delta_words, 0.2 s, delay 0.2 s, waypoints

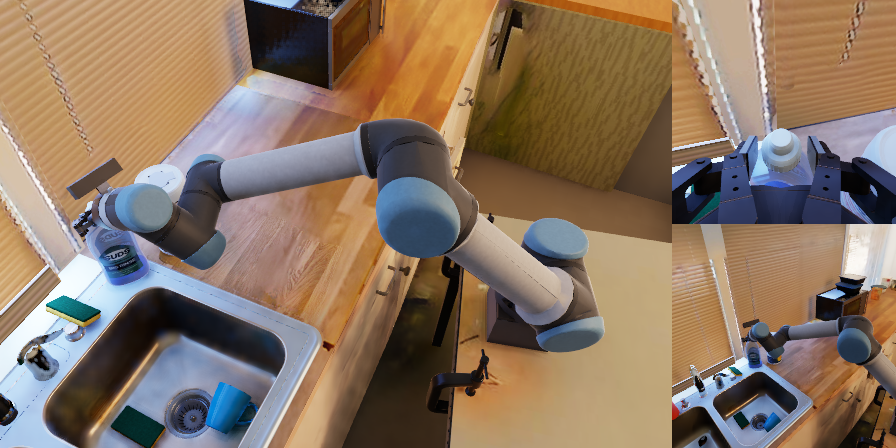R -472 773 707, -62 59 51, 62 -2 78, 44. Camera 1268, 0 75 66, 100 0 0

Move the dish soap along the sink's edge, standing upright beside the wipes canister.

R right 6 up 27 near 5 tipaway 0 close 44
